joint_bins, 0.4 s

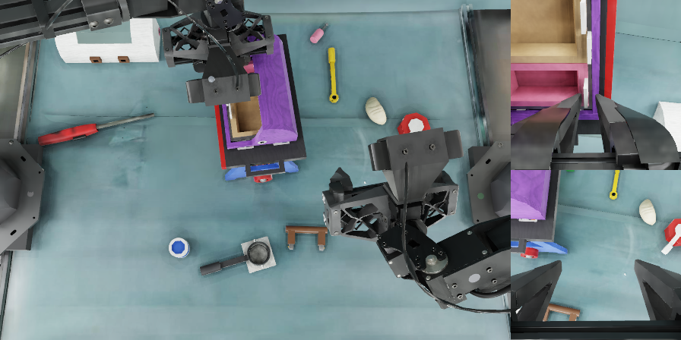R joints 26 -3 22 -42 87 113, 0 -148 209, 70 13 -71, 18 -98 0, 65. L joints 23 19 -8 0 78 104, 180 53 152, 1 1 -100, -15 99 1, 12. Camera -155 2 783, 26 0 -97, 1 -100 0

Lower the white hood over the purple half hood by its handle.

128 128 128 128 128 128 255 129 128 128 128 128 129 47
